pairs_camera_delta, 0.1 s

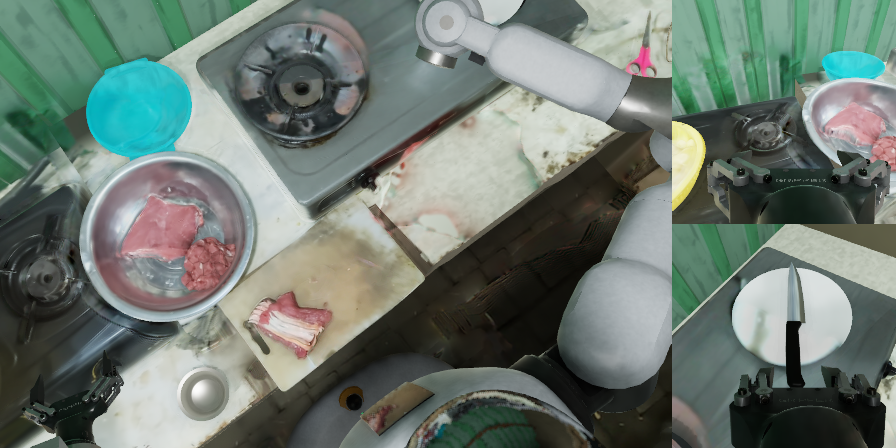R 212 -365 1192, 21 -29 93, 93 35 -10, 56. L -417 219 1063, -31 -58 75, 93 -35 12, 102. Camera 1386, 0 -27 -96

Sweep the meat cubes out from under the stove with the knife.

R: position x=+1 y=+0 z=+3 rotation rx=-0.1 ry=+0.1 rz=+0.1 grip=-1
